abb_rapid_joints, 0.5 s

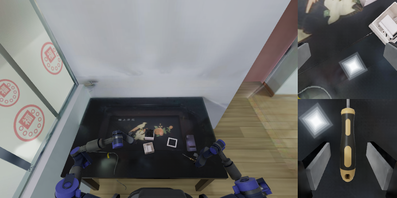R joints 108 -55 -97 -111 48 108 -18, 366 -344 26, 11 17 -98, 83 -56 0, 44. L joints 35 61 -35 -111 -50 99 -50, 490 210 167, 30 -17 -94, -50 -87 0, 90. Camera -83 25 1316, 67 3 -74, 1 -100 -3
T_ROB_R: MoveAbsJ [107.7,-54.9,-96.6,-110.6,47.9,107.7,-18.4], vmax, fine, tool0;
T_ROB_R: g_MoveTo 44.2;
T_ROB_L: MoveAbsJ [34.6,61.3,-34.6,-111.4,-49.5,99.2,-49.5], vmax, fine, tool0;
T_ROB_L: g_MoveTo 89.8;

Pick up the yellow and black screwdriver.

T_ROB_R: MoveAbsJ [107.1,-54.4,-96.4,-110.9,48.1,108.0,-18.3], vmax, fine, tool0;
T_ROB_R: g_MoveTo 43.6;
T_ROB_L: g_MoveTo 90.0;
